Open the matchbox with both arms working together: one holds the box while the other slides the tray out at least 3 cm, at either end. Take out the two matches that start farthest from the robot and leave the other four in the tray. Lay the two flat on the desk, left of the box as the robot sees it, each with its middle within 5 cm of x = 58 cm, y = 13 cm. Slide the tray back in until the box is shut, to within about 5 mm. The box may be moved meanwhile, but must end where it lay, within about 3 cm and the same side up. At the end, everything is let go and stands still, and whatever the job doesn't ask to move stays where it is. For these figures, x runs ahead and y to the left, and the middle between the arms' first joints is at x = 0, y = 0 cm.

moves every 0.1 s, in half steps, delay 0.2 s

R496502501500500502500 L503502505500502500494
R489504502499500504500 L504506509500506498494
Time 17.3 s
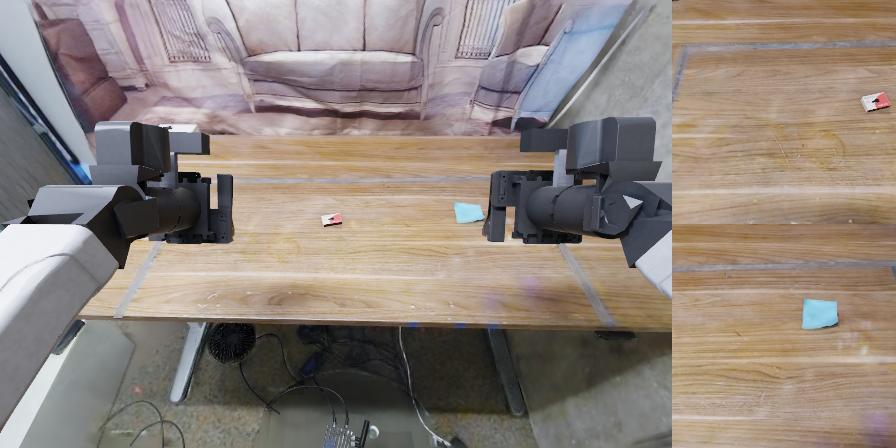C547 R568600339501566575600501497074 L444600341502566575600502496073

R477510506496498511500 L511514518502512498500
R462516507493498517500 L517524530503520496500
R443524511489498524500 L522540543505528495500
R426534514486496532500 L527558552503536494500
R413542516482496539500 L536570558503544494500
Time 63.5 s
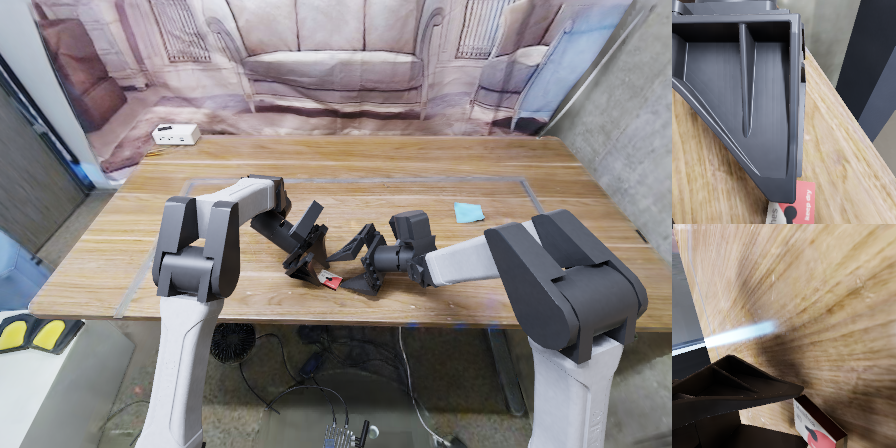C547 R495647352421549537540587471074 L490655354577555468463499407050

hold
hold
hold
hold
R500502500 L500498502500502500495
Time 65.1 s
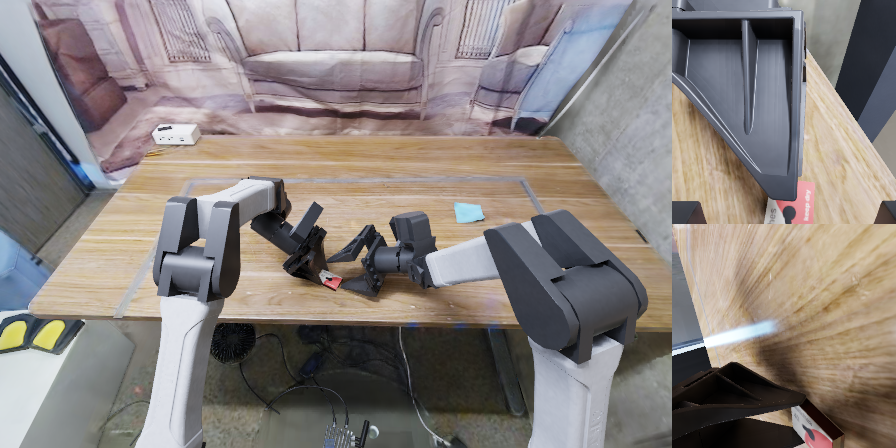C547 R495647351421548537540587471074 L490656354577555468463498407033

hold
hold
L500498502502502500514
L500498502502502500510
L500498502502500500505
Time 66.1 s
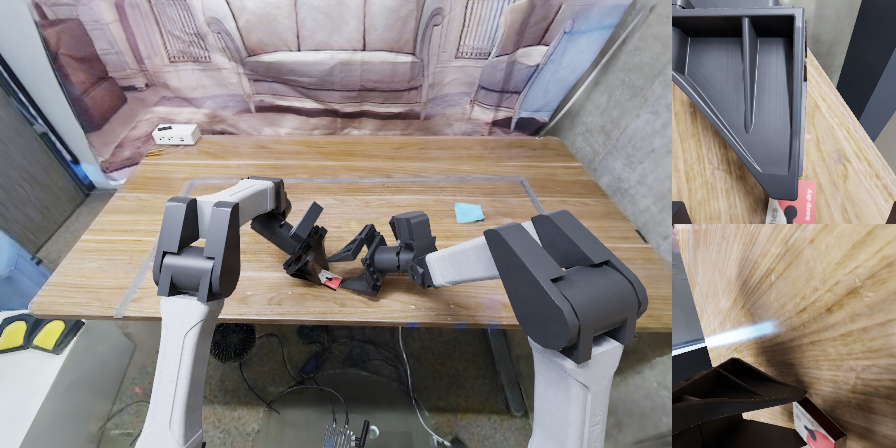C547 R495647351421548537539587471074 L490656354578555469463498407041

L498496498498514498500
L499496496498520498500
L499510484494514499500
L495518473487510502500
L497518473487506502500
L498518479489504502500
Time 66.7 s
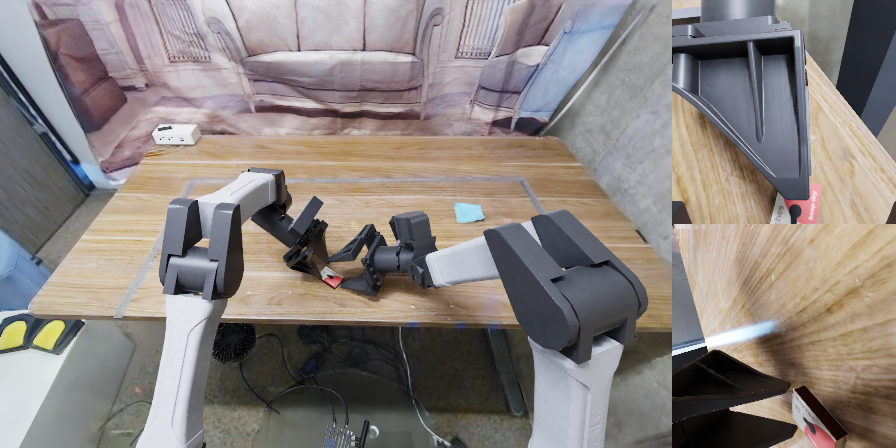C547 R495647351421548537539587471074 L491653356576555466457504410041

L499518484489504502500
L499518485489502502500
L500516488491502502500
L500512490493502503500
L501502494
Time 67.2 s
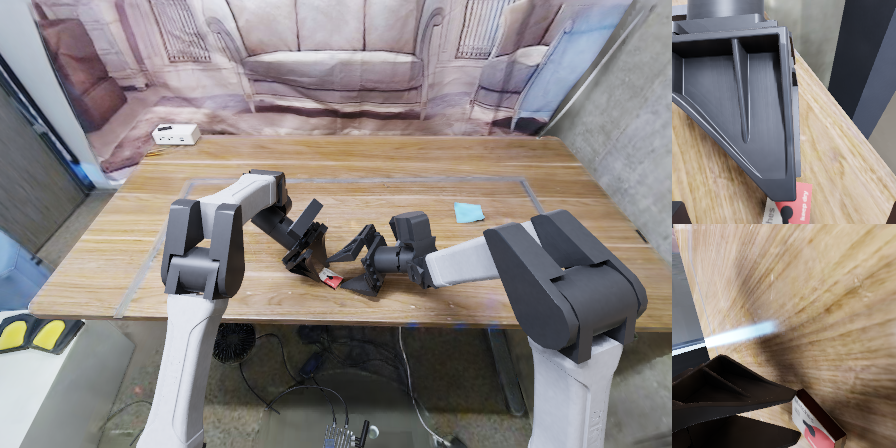C547 R495647351421548537540587471074 L490655355576554463456501410041

L501494496
L499494496
L499496496
L499496496
L501496496
L499496496
L499496494
L499496494
L499496494
L499496494496500499523
L499496494496500499523
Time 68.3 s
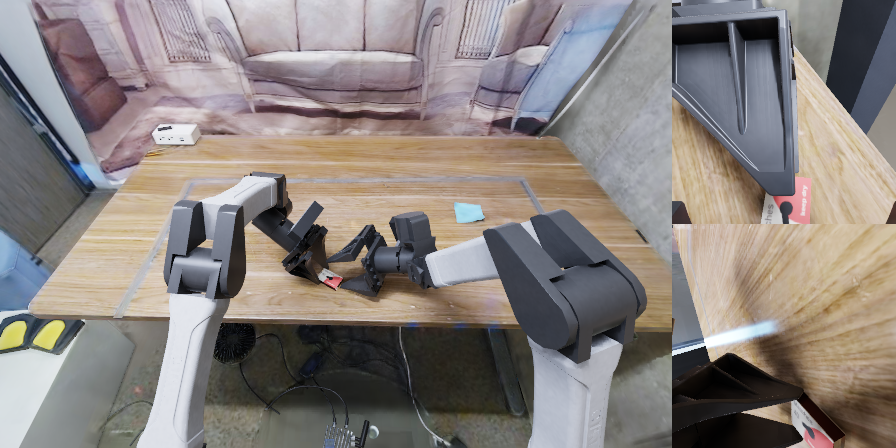C547 R495647351421548537540587471074 L490656355575555463456500410041

L499496494496500499511
L499496494
L499496494
L499496494
L501496494
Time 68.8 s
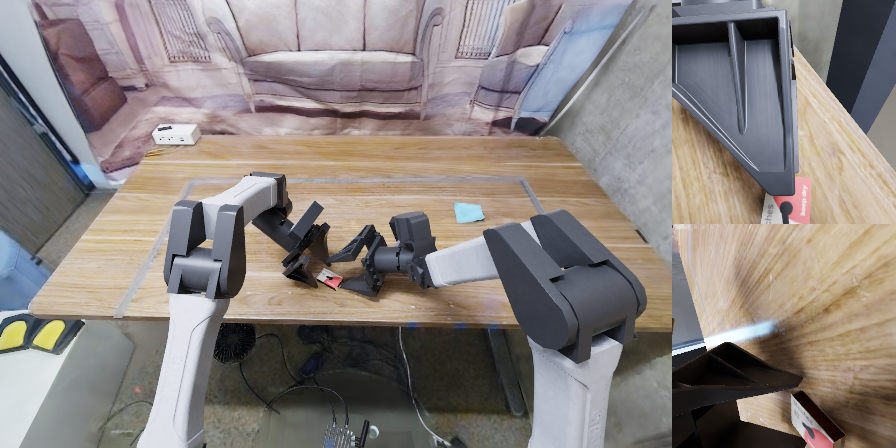C547 R495647351421548537540587471074 L490656355575555463456500410064

L501498494
L499496494
L499496494
L499496494
L502496492
L502498492
L499498494
L499496494
L499496494
L502498492
L499498494
L499498494
L499498494
L499498494
L500498492496496501500
L505496487496490499500
L509492485498482500500
L509494496504482501500
L514500531518486499500
L518506565533492496500
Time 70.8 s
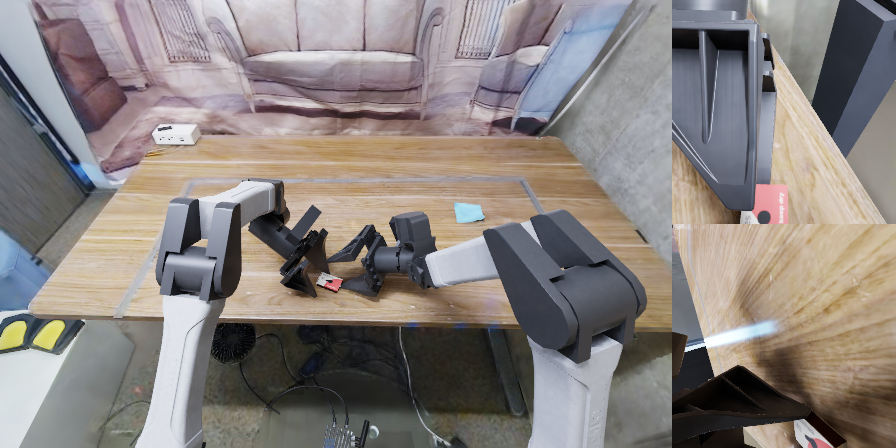C547 R495647351421548537540587471074 L489654344577549459461485409064

L519510579542496494500
L517512579544496494500
L519512579544498494500
L517514579544498494500
L518512577544498494500
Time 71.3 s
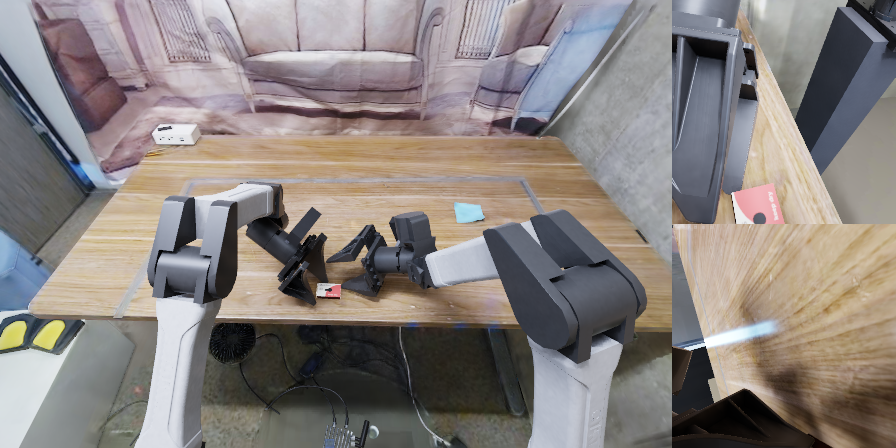C547 R495647351421548537540587471074 L489653342577549459464480409064

L514512574542500494500
L513512568538500493500
L511514559534500494500
L508516552529500495500
L508512544525500495500
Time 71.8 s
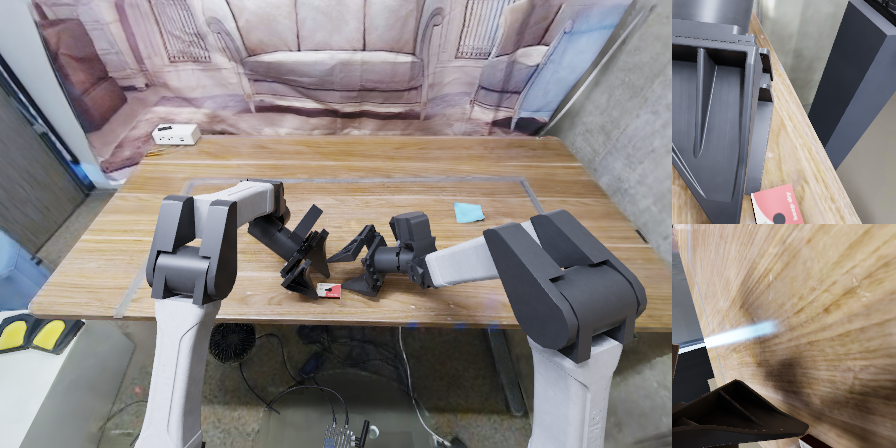C547 R495647351421548537540587471074 L490653346578551463464488407064

L505510536519500496500
L505506527515500497500
L502506519511500498500
L502504513506500499500
L499502504
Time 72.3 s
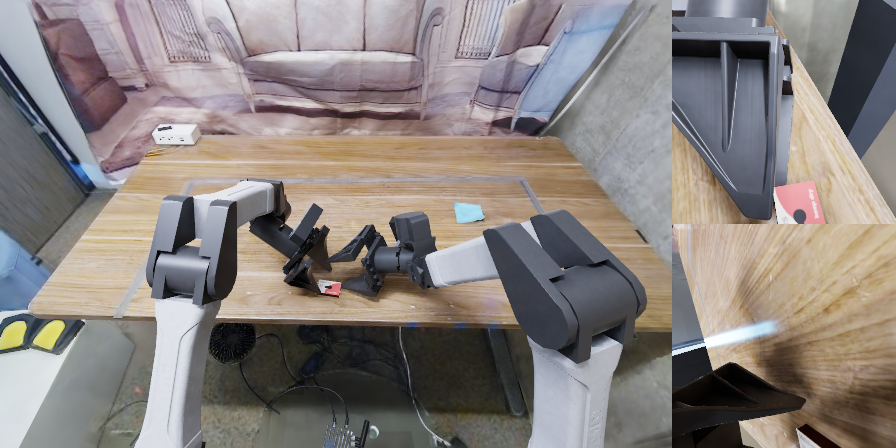C547 R495647351421548537540587471074 L491655351579553469464497407064

hold
hold
hold
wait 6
R502498500 L499502496
R504498499 L499502496
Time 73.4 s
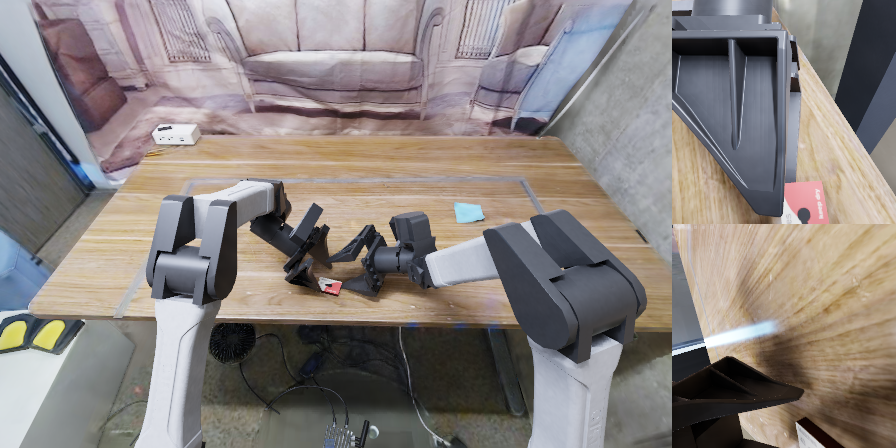C547 R495647351421548537540587471074 L491655352579553469464499407064

R509498494 L498502491500496500500
R512498488 L494502487500492500500
R511498484 L495502485500490500500
R506494479 L498498491502488498500
R506492479 L500498502504490499500
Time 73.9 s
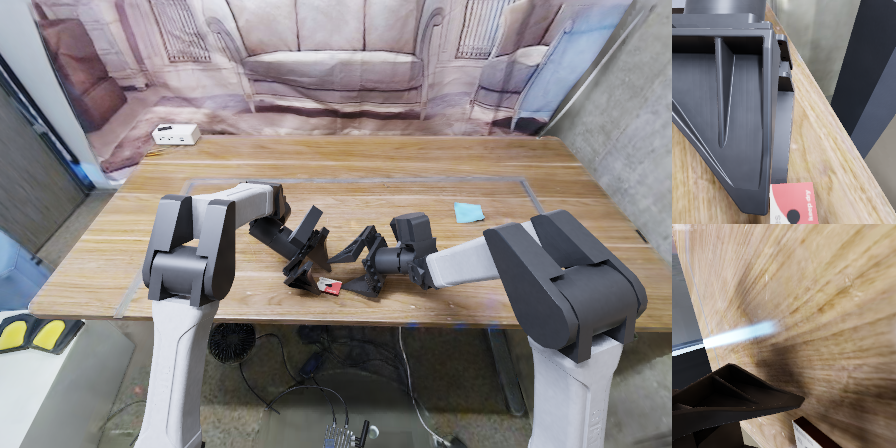C547 R496648351421548537539587470074 L491655349579553469466497406064

R504494478 L501500504504492499500
R502492480 L501502506502492498500
R501492484 L500502502502494498500
R503492486
R504494491
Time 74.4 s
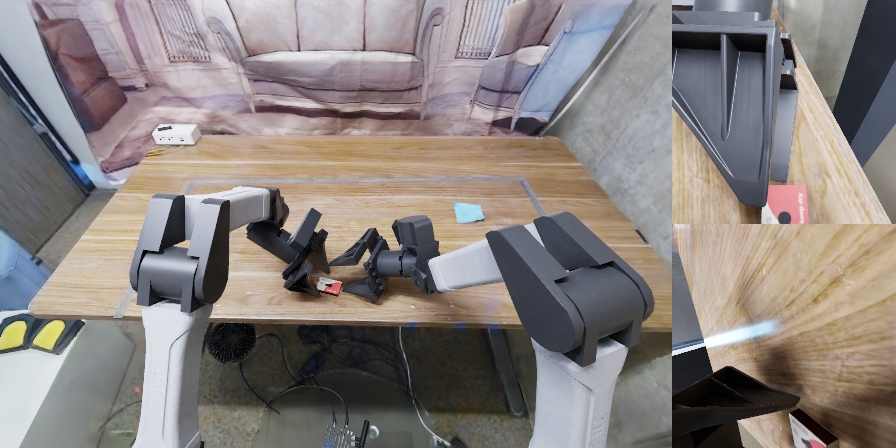C547 R496648349421548537539587471074 L491655348580554473469498405064

R504494491
R502492490
R502492490
R503492493
R502492498
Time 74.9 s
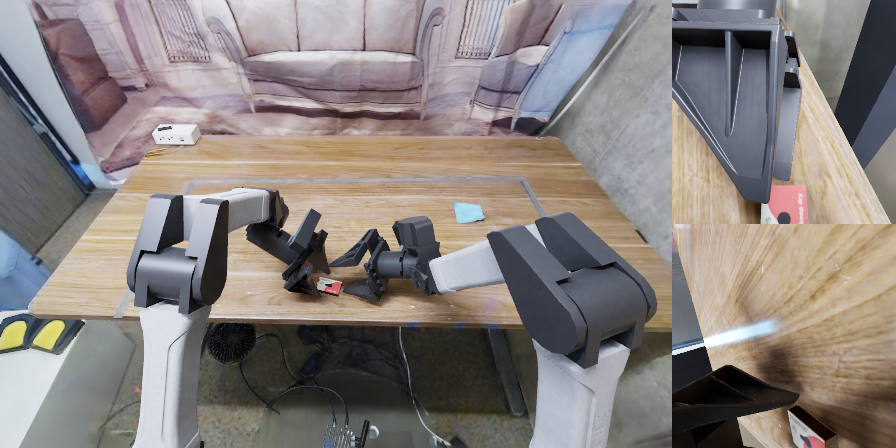C547 R497648348421548537539587470074 L491655348580554474470499405064

R500494502
R499494504
R499494504
R499494504
R499494504
R499496504
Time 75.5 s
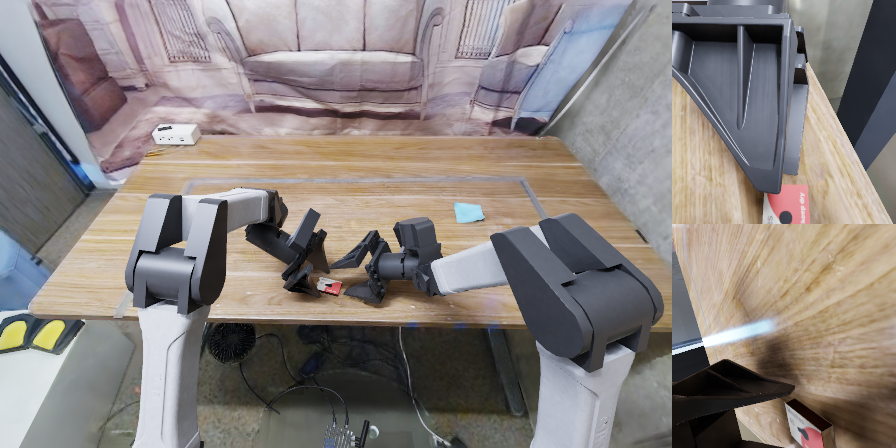C547 R497648347421549537540587470074 L491655349581554475471499404064

hold
hold
L500500500500500500495
R500496502 L500500500500500500495
R500496502 L500500498500500500495
R500496502 L500500500500500500495
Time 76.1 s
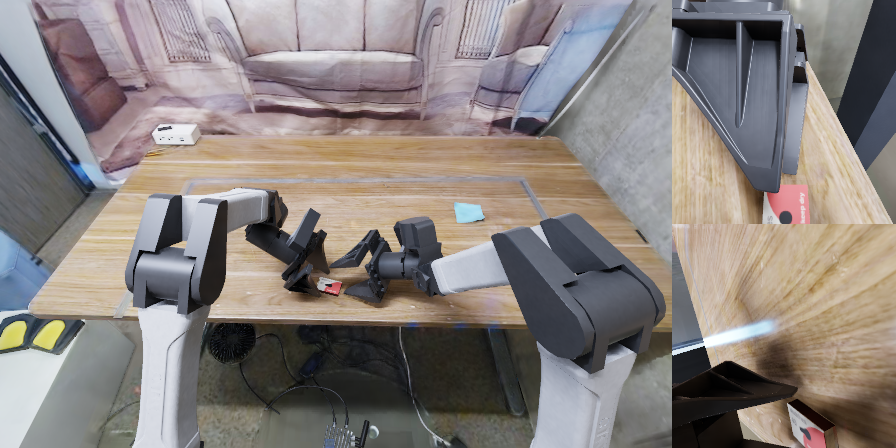C547 R497647347421549537539587470074 L491655349581554475471499404056

R500496502 L500500500500500500495
R500496502 L500500502500500500495
R500496502 L500500502500500500495
L500500502500500500495
L500500502500500500495
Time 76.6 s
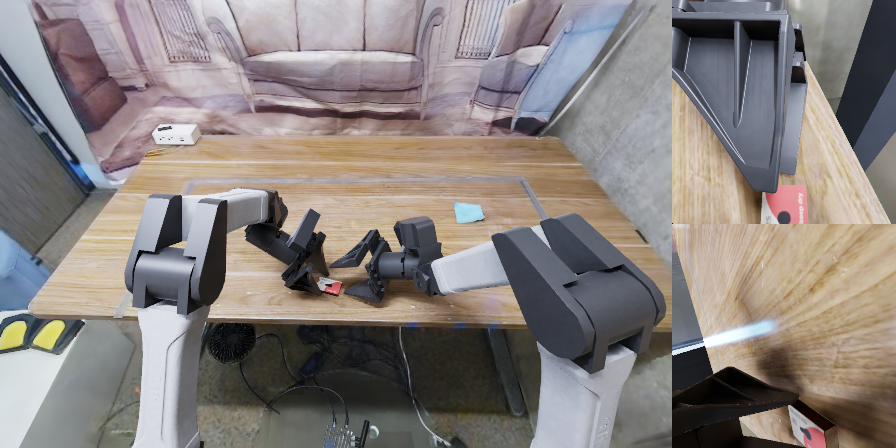C547 R497647347421549537539587470074 L491655348580554475471499404042

L500500502500500500495
L500500502500500500495
L500500502500500500495
L500500500500500500495
L502500500500500500495
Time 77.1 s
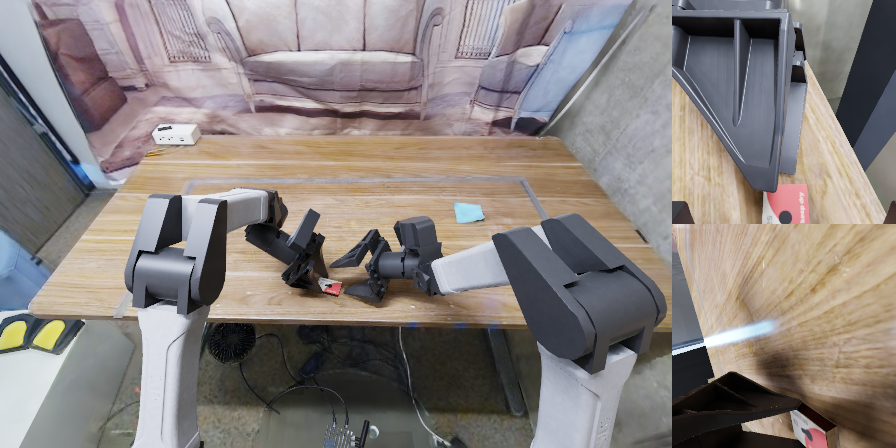C547 R497647348421549537539587470074 L491655348581554475471499404032

L502500500500500500495
L500500502500500500495
L502500500500500500495
L502500500500500500495
R500502500 L502500500500500500495
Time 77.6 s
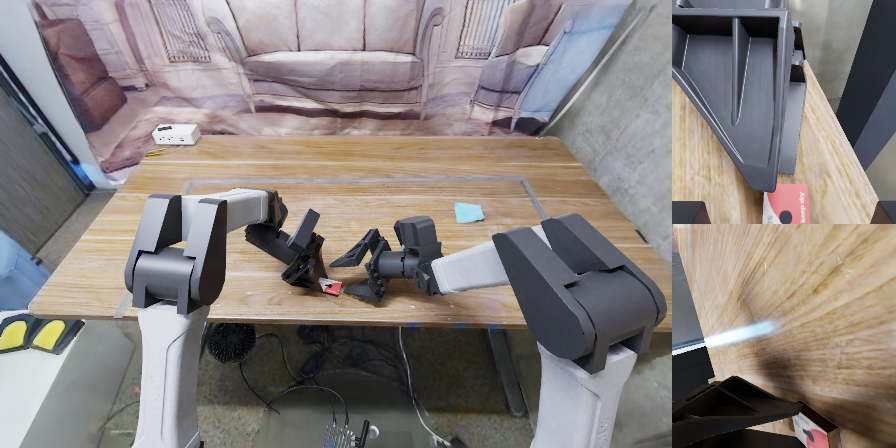C547 R497647348421548537539587470074 L491655349581554475471499404031

R500502500 L502500500500500500508
L508500500502502498500
L513500498
L519500498504506499500
L523500498506506499500
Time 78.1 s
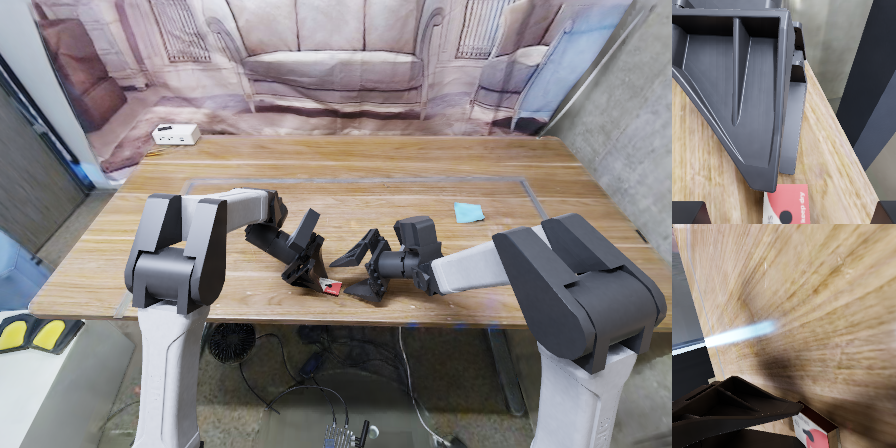C547 R497647348421548537539587470074 L491655349581554475471499404031

L521500498504506499500
L523500498506506499500
L520500500506506499500
L518500501506506499500
L520500500509506498500
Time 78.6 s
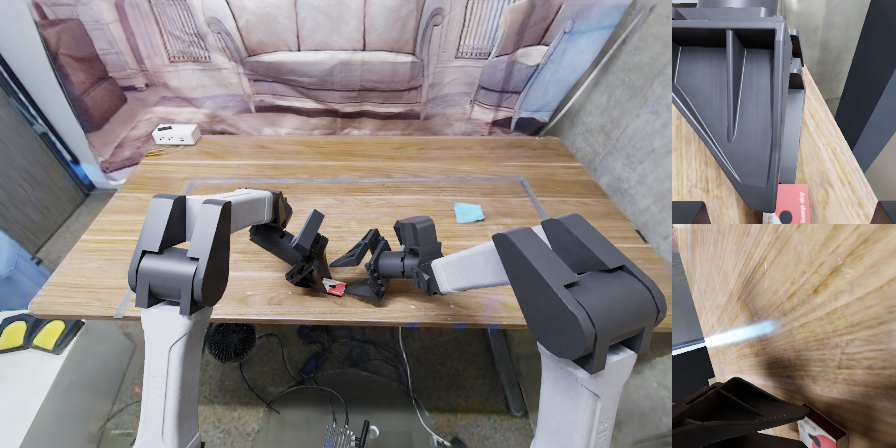C547 R497647348421548537539587470074 L493655348580554474469500405031

L522500500509508498500
L524500501509508498500
L525500499506508499500
L523500498506506499500
L521500498506506499500
R496502497 L519500498504506499500
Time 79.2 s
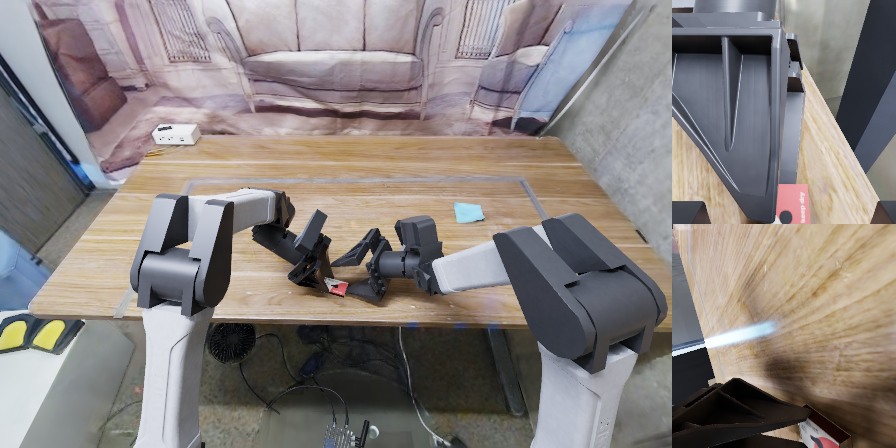C547 R498647348421549538539587470074 L494655348580554474468502405031

R496502497 L517500495504506499500
R496502497 L517500497504506499500
R496502497 L515500497504506499500
R496500497 L513500496
R496500497 L511500498
R496498499 L507500497
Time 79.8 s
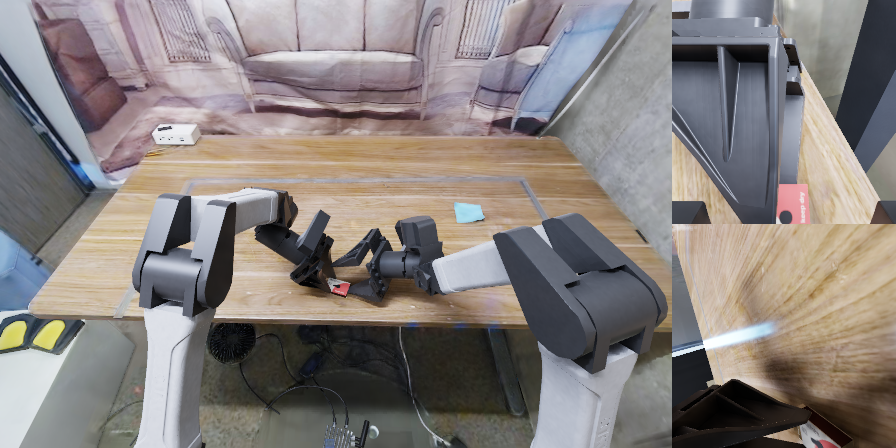C547 R498647348422549538540587470074 L496655348579555473466502406031

R496498499 L506500499
R496498499 L504500499
R496498499 L504500499
R496498499 L504500499
R496498499 L504500499
R496498499 L504500499
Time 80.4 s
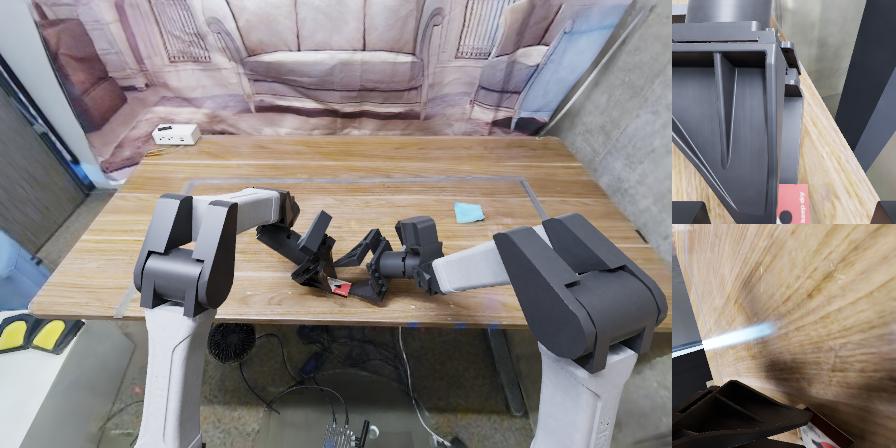C547 R498647348422549538540587470074 L496655348579555473465503406031

R496498499
R496498499
R496498499
R496498499
R496498499
R496498499
R498498500 L500500500
R502500500500500500500 L496500501
L491500502498498500500
L485500505498496500500
L478500508496492499500
R502500498 L474498509496490499500
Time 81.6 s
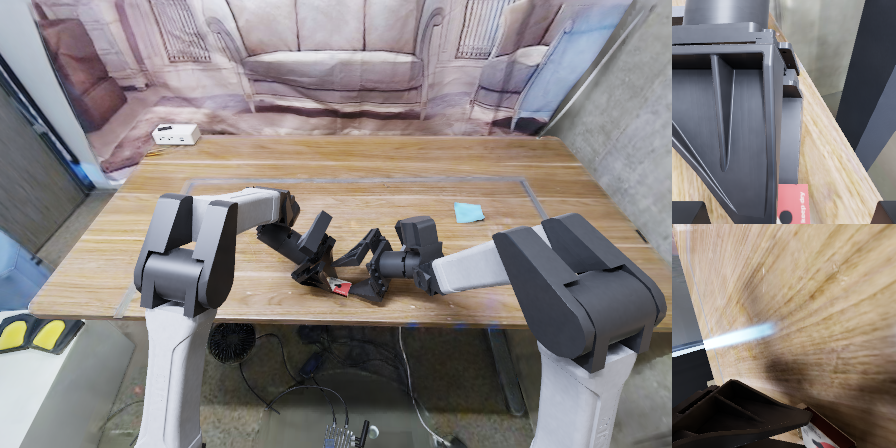C547 R498647348421549538540587471074 L496655348579555473465504407031

R507496497 L468498510496490499500
R511490494 L463498513496488501500
R516486493500500498500 L463498513496488501500
R522482490500498498500 L461500513496488501500
R529478487507496495495 L463500513496488501500
R535474486512494492495 L463502511495490503500
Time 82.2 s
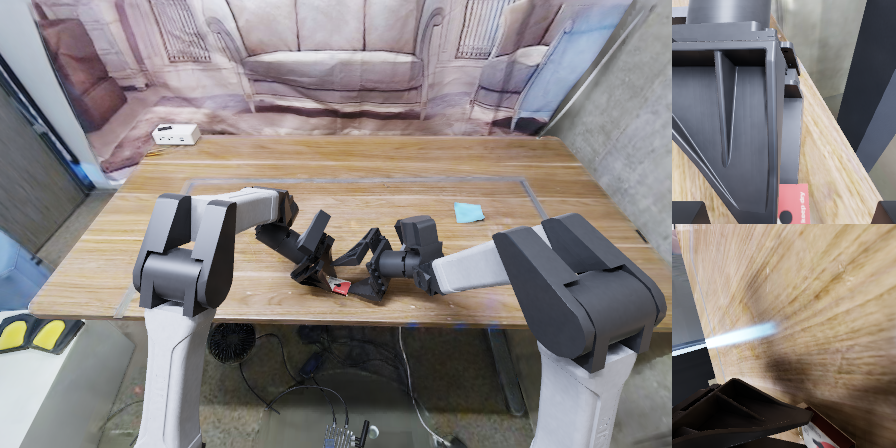C547 R497647348421548538539588472074 L496654349580554473466504406031

R535476486518490489495 L463504511497490506500
R533478488527486489500 L457510512498492510500
R531490488531482486500 L455514512498492512500
R529494489538480485500 L453514511499492514500
R528498493542480482500 L457514510499494514500
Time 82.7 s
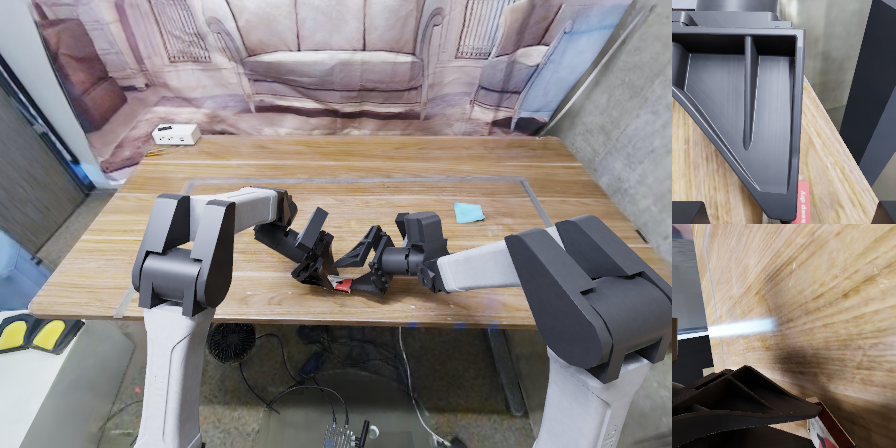C547 R498643347419545537544589487066 L497653349583550473467505406032

R529500497547480480500 L464512507498494512500
R531504500549480479500 L479508502498496508500
R531508500549480477500 L494504497
R531510500549480477500 L499502496
R531510500551480477500 L499502496
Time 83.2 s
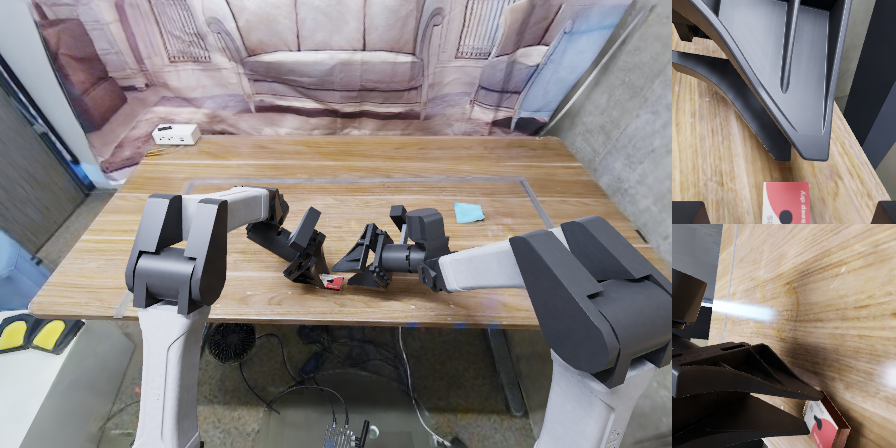C547 R499642346416540535549585518066 L492654351581554476470504405032

R533510500551480477500 L501502496
R533508500551480477500 L501502496
R531508500551480477500
R531508500553480478500
R529508499553478478500
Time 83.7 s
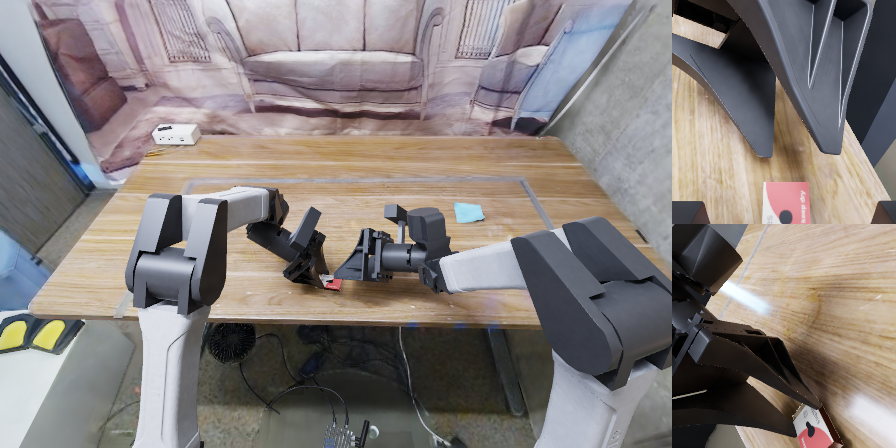C547 R500643346413537534550571550066 L491654351580555476470503405032

R527508499551478477500
R527508499551478477500
R525508497551480477500
R525508495551480477500
R523510494549480477500
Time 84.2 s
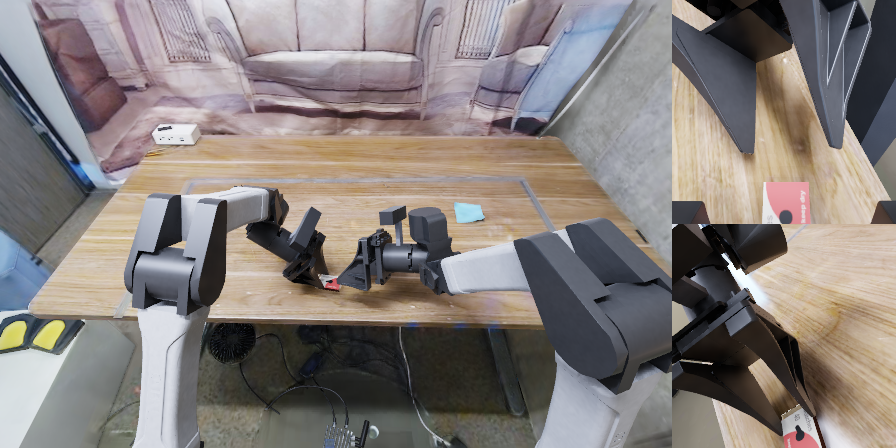C547 R501644347411534531545547576066 L491654350580555477470503405032

R523510496549480479500
R525510499547480478500
R525516497543484480500
R525520497536486482500
R523526494527490485500
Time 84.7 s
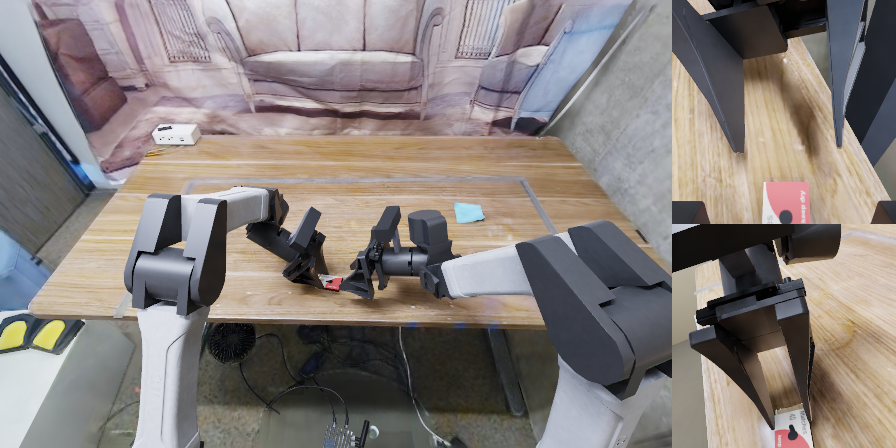C547 R501645347410533527535518592066 L491654350580555477470503405032

R523528496521494486500
R521528498514498489500
R521534496508500489500
R522540494502502490500
R524544492498504489500
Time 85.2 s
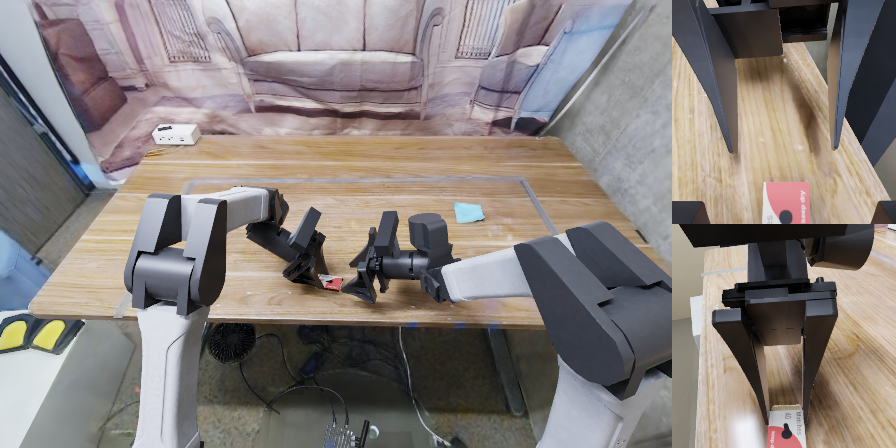C547 R501645347409532526529503596066 L491654350580555477470503405032

R524546492496504489500
R524542492494504491500
R523538494494504491500
R524534492494506491500
R523530494494506491500
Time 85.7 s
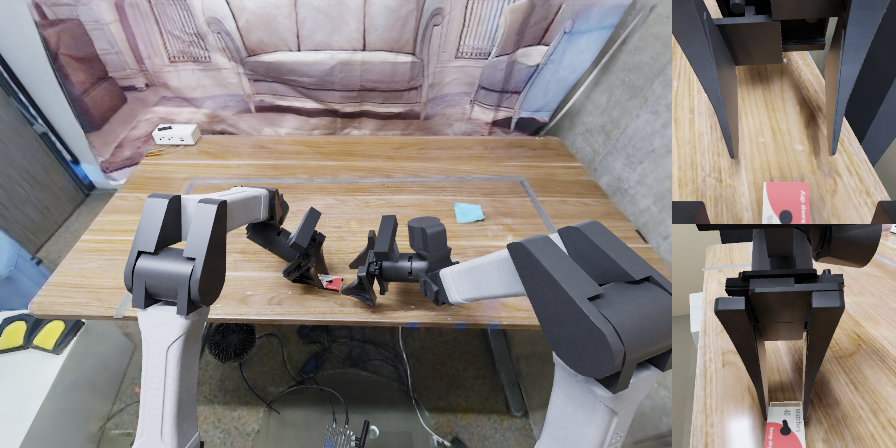C547 R501648347409532526527501596066 L491654350580555477470503405032

R523530494494506491500
R524530492494506491500
R522528494494506491500
R519524496493506493500
R514516501495506495500
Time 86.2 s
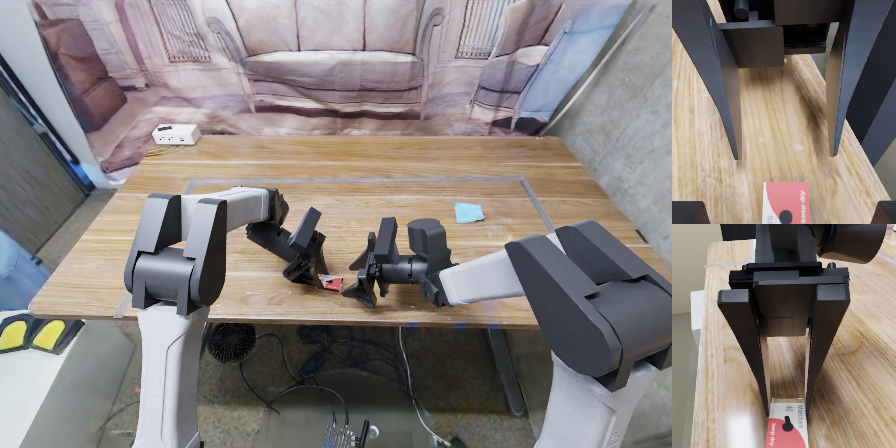C547 R502650346409533525527501596066 L491654350580555477470503405032

R510510502497504495500
R507506503
R506502503
R503498505
R499496504
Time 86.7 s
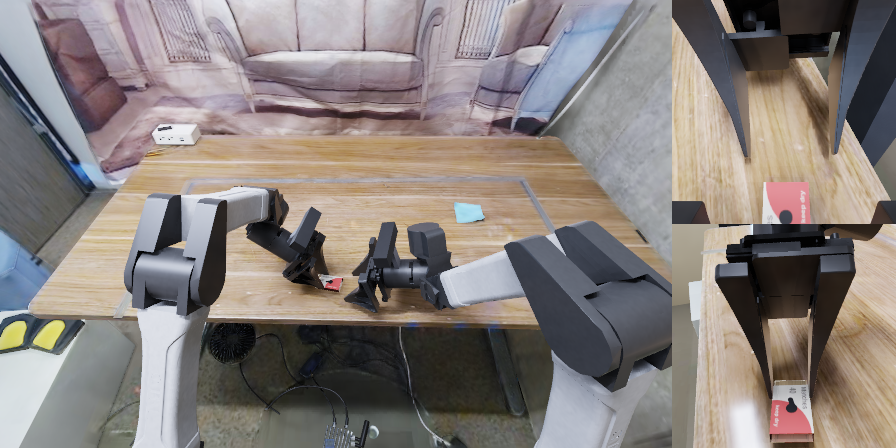C547 R504652345411537526529503596066 L491654350580555477470503405032

R499496504
R497496504
R497494504
R497494504
R498496502
R498496502
R498496502
R497496504 L500500498498500500521
R497496504 L500500500498500500521
R498496502 L500498500500500500513
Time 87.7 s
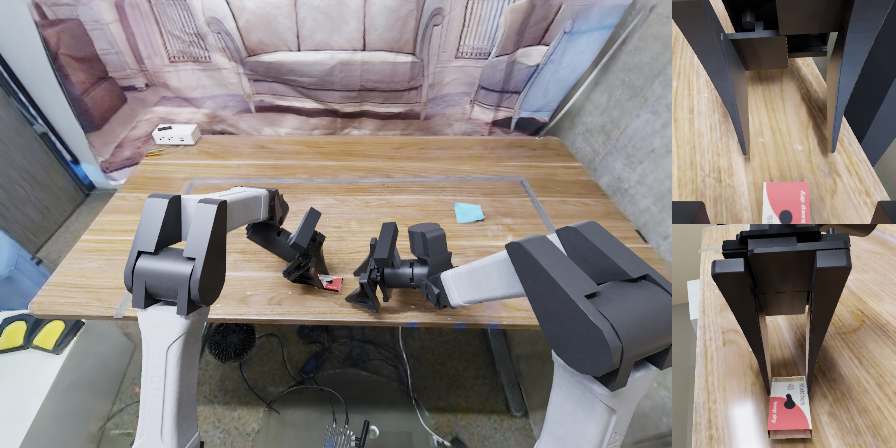C547 R504652345411537526529503596066 L491655350580555476470503405039

R498496502
L501498504
L501500504
L501498504
L501500504
L499500506
L497500507501500496500
L495500507499500494500
L493502507498500491500
L488502508494500489500
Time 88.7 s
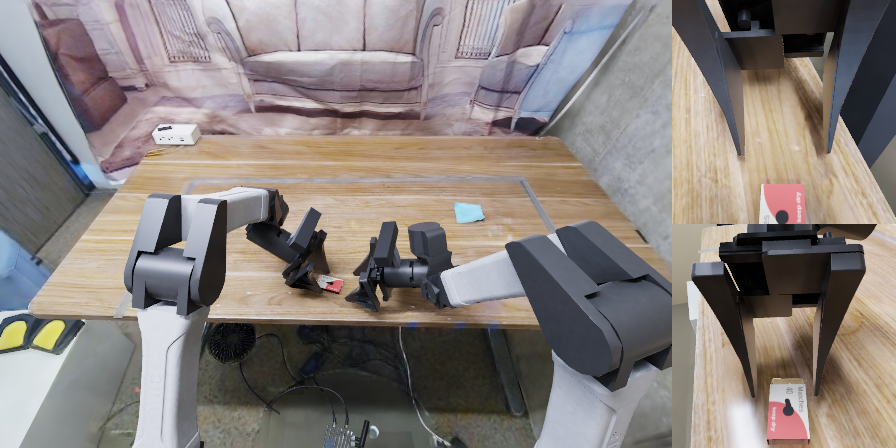C547 R504652345411537526529502596066 L491655350580555476470502405053

L486502508491500484500
L491498506492500486500
L494494501492500486500
L496494499492500486500
L496494501492500486500
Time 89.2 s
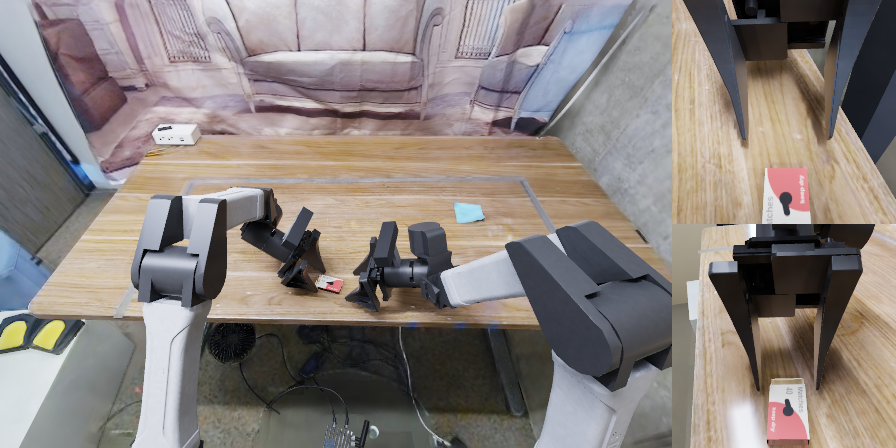C547 R504652345411537526529502596066 L488656351582550474470500405053

L497496504494498489500
L500494502496498491500
L500494502497498493500
L502494502497498493500
L501496504497498493500
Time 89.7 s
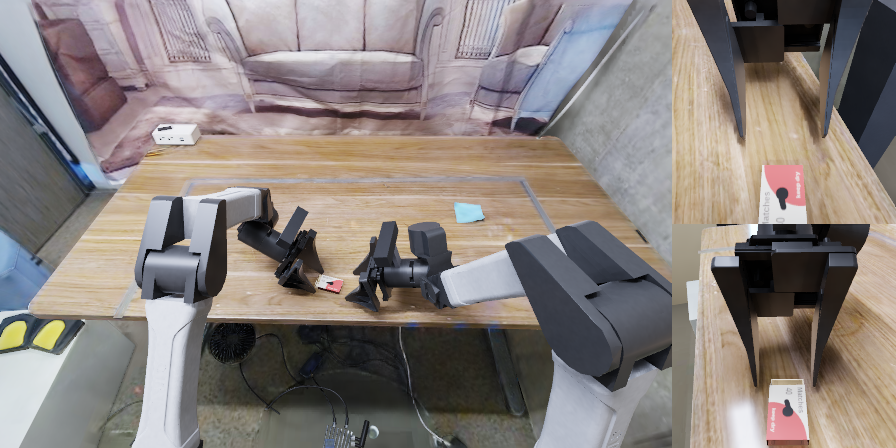C547 R504652345411536526529502596066 L487656351584547472469498405053

L501496506499498494500
L501498504
hold
hold
hold
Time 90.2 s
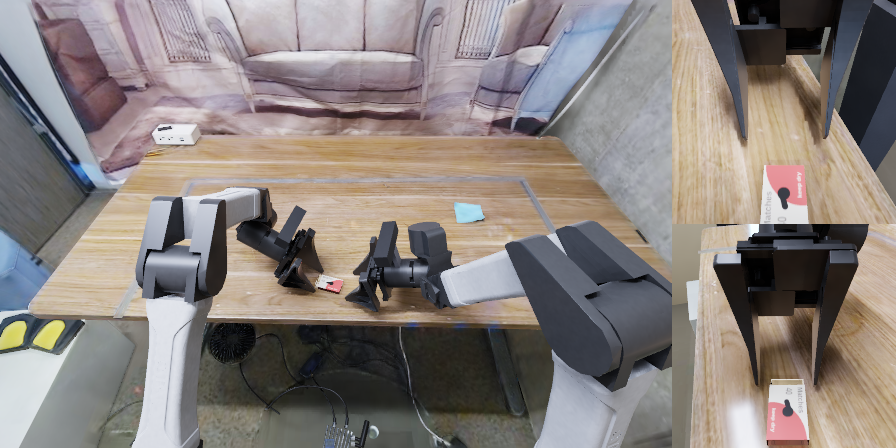C547 R504652345411536526529502596066 L487655351585545473470499405053

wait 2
R496502501 L498502502
R491502502 L498500502
R480506508
R474512509
R474516507
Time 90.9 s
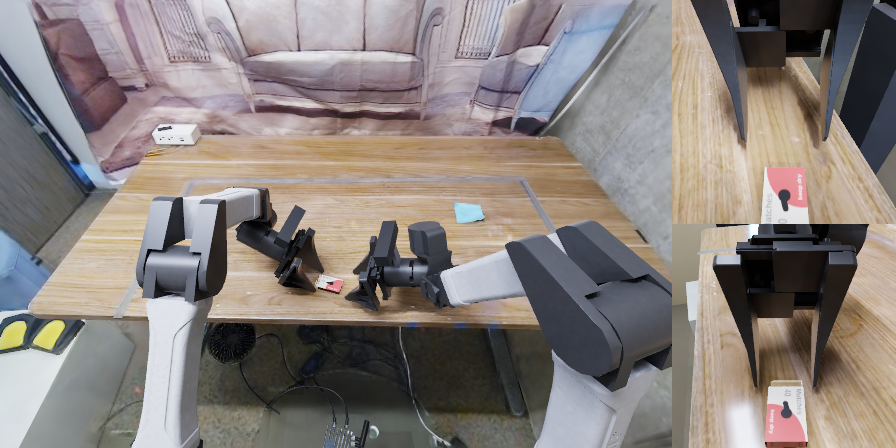C547 R503651346411536527529501596066 L487655351585544472470499405053

R475522501496504499500
R480522500496504499500
R481520504496504499500
R481520502496504499500
R483520505
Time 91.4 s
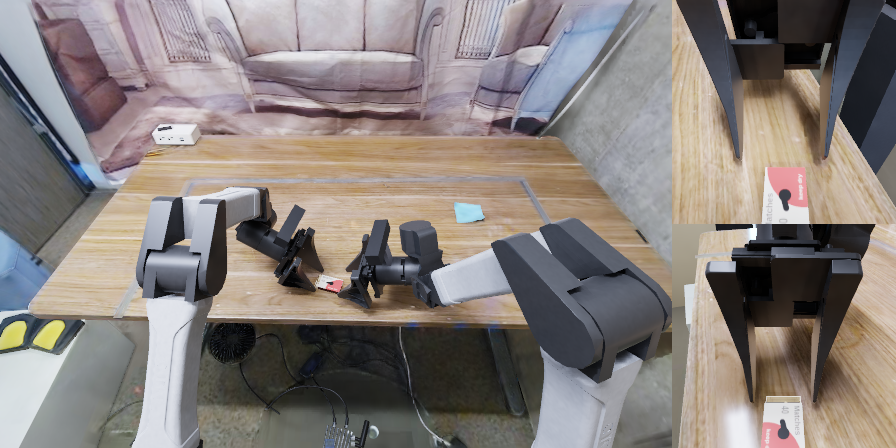C547 R499652348410535527529501596066 L487655351585544473470499405053

R485520503
R487520502
R492520498
R494516499
R494514497
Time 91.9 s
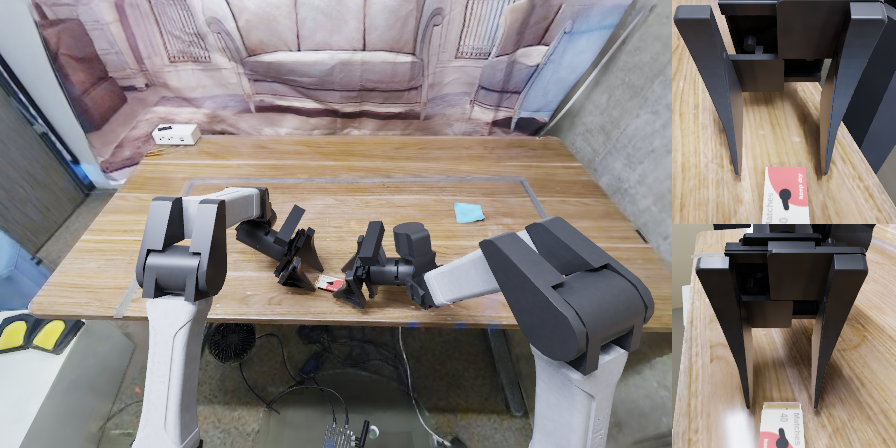C547 R497654349410534527529501596066 L487655351585544473470499405053

R494514497494502497495
R495514495494502497495
R495516495494502497495
R497516493494502497495
R501514494494502497495
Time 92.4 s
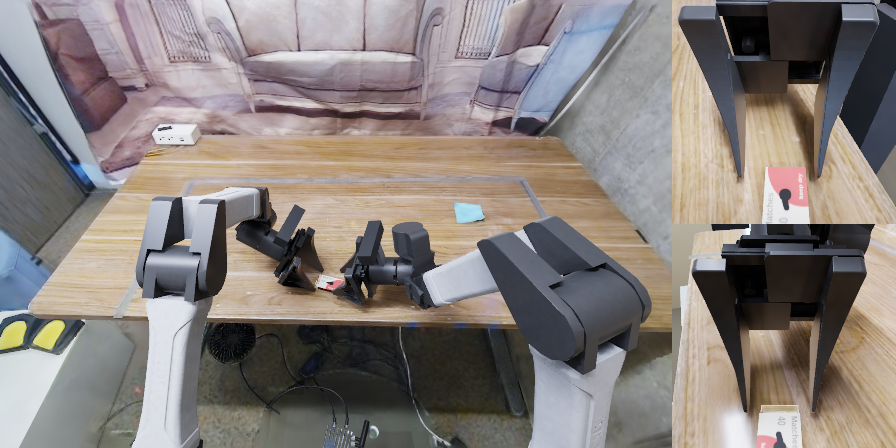C547 R496654349410535528530500595061 L487655351585544473470499405053

R503508496496500499495
R503504496498500500495
R503504496498500500495
R503504496498500500495
R503504496498500500495
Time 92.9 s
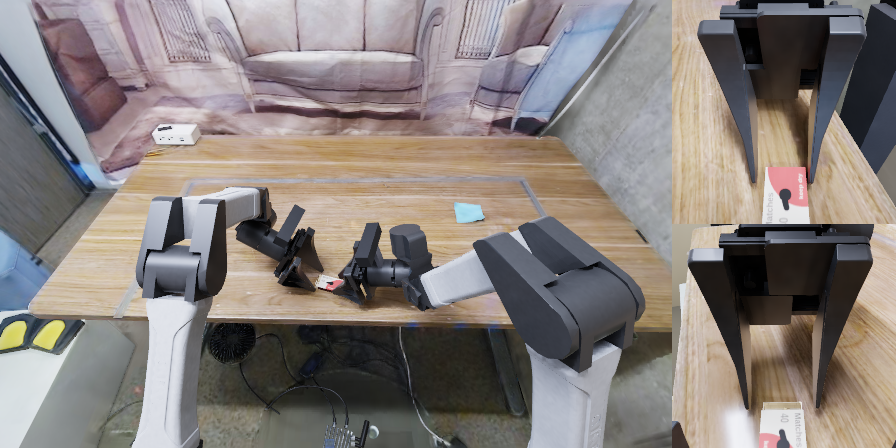C547 R496655349411536528531501595050 L487655351585544473470499405053

R503504496498500500495
R503504496498500500495
R501504496498500500495
R502502498498500500495
R502502498500500500495
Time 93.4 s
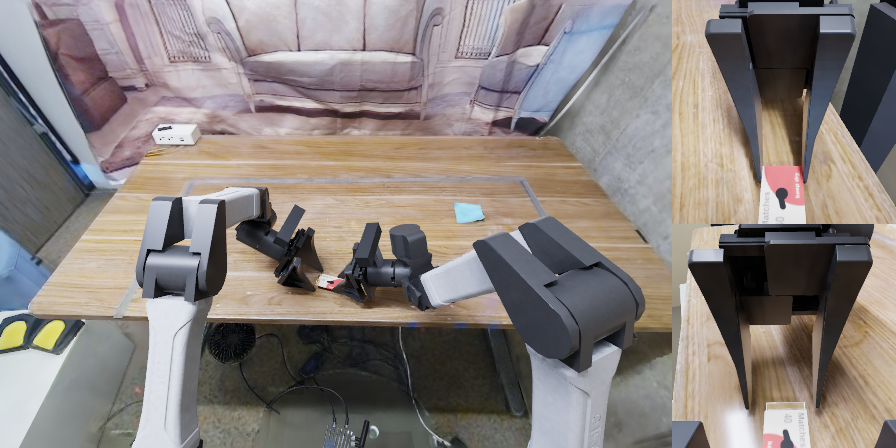C547 R496655349411536528531502595035 L487655351585544473470499405053

R500502498500500500495
R500502498500500500495
R502502498500500500495
R502502498500500500508
hold
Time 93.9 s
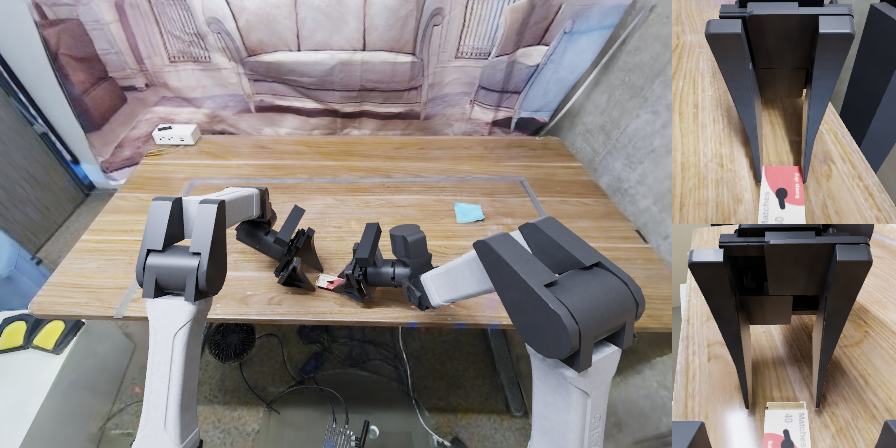C547 R496655349411536528531502595031 L487655351585544472470499405053

hold
hold
hold
L500500500500498500495
L500500500500498500495
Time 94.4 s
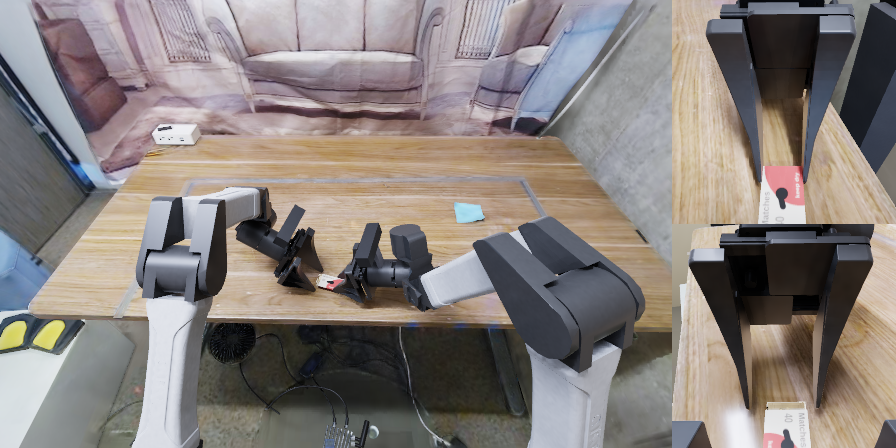C547 R496655349411535528531501595031 L487655351585544472470499405053

L500500500500498500495
L500500500500498500495
L500500500500500500495
L500500498498500500495
L498500498498500500495
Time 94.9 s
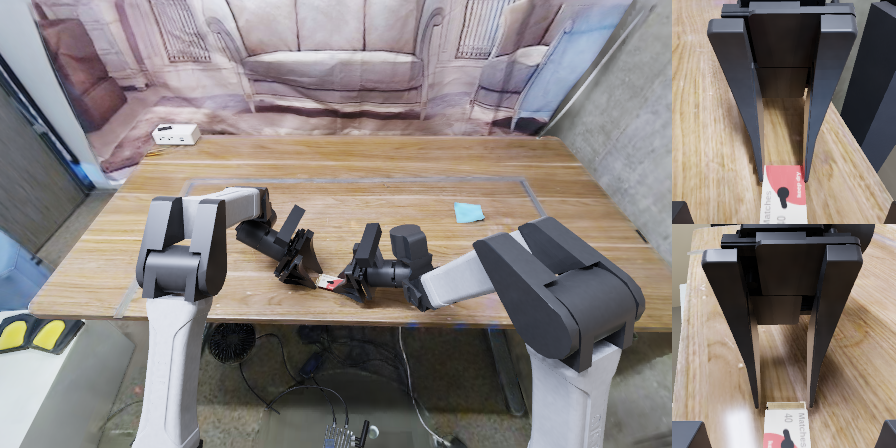C547 R496655348411535528531501595031 L487655352585545473470499405039

L498500498498500500495
L498500498498500500495
L498500498498500500495
L500500498498500500495
L500500498498500500495
